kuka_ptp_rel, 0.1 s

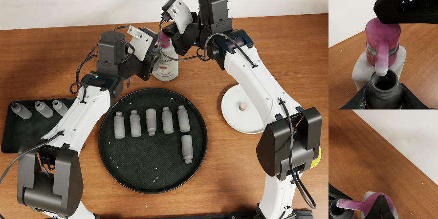R joints 18 117 105 -24 -29 -19, 519 1 253, 54 68 -49, 79 -62 1, 0. L joints -16 104 75 -4 23 11, 481 40 203, 63 -60 -49, -67 -74 6, 30. Camera 24 20 891, 37 0 -93, -5 -100 -2

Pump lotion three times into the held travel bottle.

R: PTP_REL {A1 0.02, A2 -0.10, A3 -0.08, A4 0.07, A5 0.01, A6 0.00}
R: GRIP(0.2)
L: GRIP(0.0)
